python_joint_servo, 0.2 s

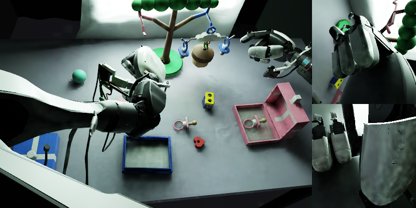R joints -52 -86 132 -24 47 70, 589 -205 133, 5 99 9, -95 2 32, 54, tips 12 111 79, 13 31 85, 21 74 13, 40 72 5, 56 71 -7. L joints 39 -64 45 -64 -56 160, 461 174 110, 30 14 -94, 89 -40 22, 53, tips 24 -109 80, 26 -30 83, 20 -73 15, 36 -72 4, 53 -71 -8. Camera -5 209 702, 54 -14 -83, -9 -99 11
right.servo_j([-0.902, -1.506, 2.310, -0.410, 0.821, 1.228])
right.gripper.move(0.054)
right.move_thumb(0.012, 0.111, 0.079)
right.move_index(0.013, 0.031, 0.085)
right.move_middle(0.021, 0.074, 0.013)
right.move_ring(0.040, 0.072, 0.005)
right.move_little(0.056, 0.071, -0.007)
left.servo_j([0.677, -1.118, 0.783, -1.110, -0.981, 2.799])
left.gripper.move(0.053)
left.move_thumb(0.024, -0.109, 0.080)
left.move_index(0.026, -0.030, 0.083)
left.move_middle(0.020, -0.073, 0.015)
left.move_ring(0.036, -0.072, 0.004)
left.move_little(0.053, -0.071, -0.008)

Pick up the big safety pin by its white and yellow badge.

right.gripper.move(0.060)
right.move_thumb(0.013, 0.111, 0.079)
left.servo_j([0.600, -1.111, 0.796, -1.297, -0.990, 2.835])
left.gripper.move(0.051)
left.move_index(0.026, -0.031, 0.083)
